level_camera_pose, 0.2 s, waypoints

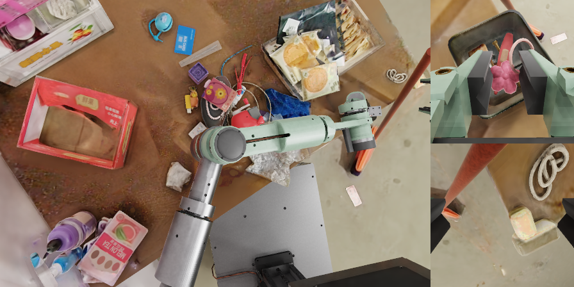R 733 881 176, -4 96 27, -15 -27 95, 75. L 538 894 111, 56 83 5, 9 0 -100, 21. Camera 960, 9 100 2, 100 -9 0
R683720294496596527485473595075 L635723278556583505509500400021

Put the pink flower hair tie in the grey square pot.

L636725278555583504509499400003
